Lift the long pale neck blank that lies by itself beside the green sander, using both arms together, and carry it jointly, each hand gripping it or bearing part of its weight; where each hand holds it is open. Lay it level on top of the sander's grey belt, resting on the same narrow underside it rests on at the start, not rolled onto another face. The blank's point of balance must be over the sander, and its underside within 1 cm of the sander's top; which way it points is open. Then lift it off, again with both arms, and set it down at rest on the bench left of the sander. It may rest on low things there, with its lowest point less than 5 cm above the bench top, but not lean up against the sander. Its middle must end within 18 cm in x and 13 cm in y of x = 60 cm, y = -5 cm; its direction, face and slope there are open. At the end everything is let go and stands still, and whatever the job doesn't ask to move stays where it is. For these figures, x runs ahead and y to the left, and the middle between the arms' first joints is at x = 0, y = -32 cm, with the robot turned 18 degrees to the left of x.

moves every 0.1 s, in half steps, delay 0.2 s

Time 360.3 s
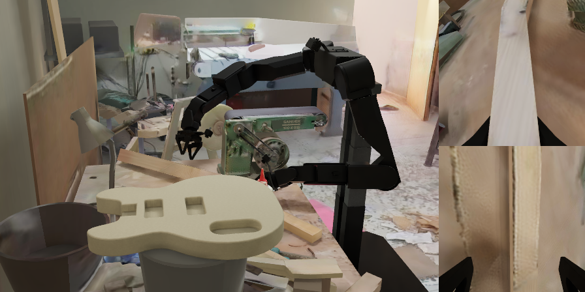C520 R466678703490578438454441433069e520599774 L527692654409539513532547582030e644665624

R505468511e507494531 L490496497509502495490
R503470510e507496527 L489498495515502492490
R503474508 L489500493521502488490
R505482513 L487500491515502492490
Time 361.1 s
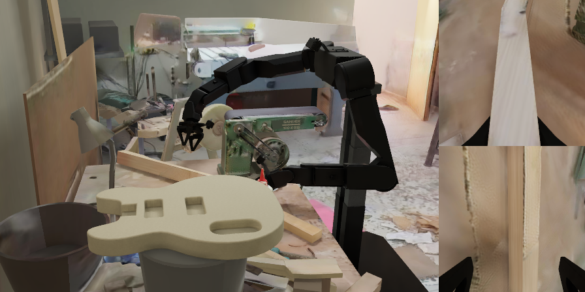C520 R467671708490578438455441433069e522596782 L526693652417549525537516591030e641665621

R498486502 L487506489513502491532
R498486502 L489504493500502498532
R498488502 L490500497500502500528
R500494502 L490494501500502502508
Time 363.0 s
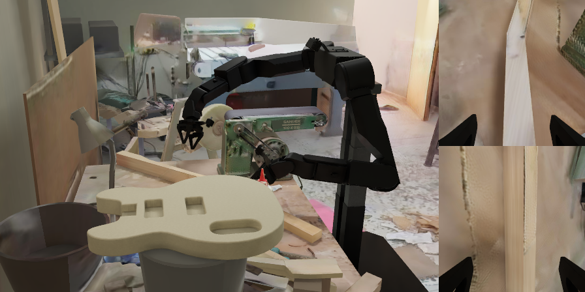C520 R467669708490577437455440434069e522595783 L528679648423553534540499592061e641661614

L508498503
L508498503
L508498503
L506498503
L504498500
hold
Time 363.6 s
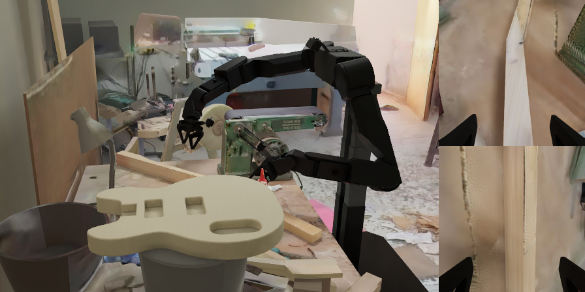C520 R467669708490577437455440434069e522595783 L529677648422553534540500592061e642661614

hold
hold
hold
hold
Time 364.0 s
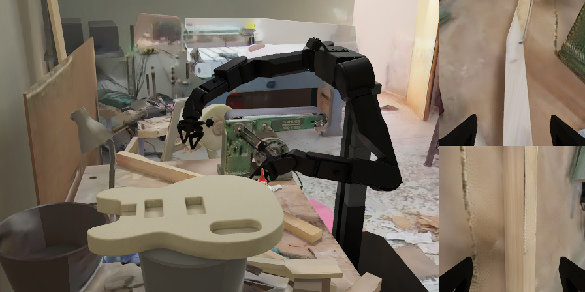C520 R467669708490577437455440434069e522595783 L530677648422553534540500592061e642661614

hold
hold
hold
hold
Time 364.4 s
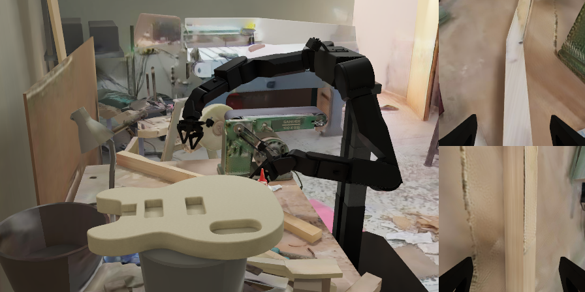C520 R467669708490577437455440434069e522595783 L530677648422553534540500592061e642661614

hold
hold
hold
hold
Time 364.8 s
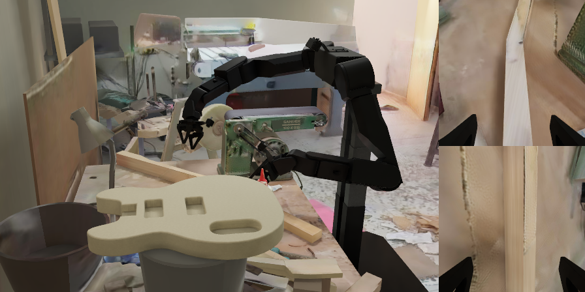C520 R467669708490577437455440434069e522595783 L530677648422553534540500592061e642661614

hold
hold
hold
hold
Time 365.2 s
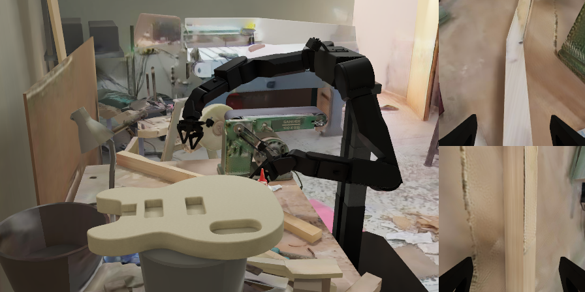C520 R467669708490577437455440434069e522595783 L530677648422553534540500592061e642661614

done
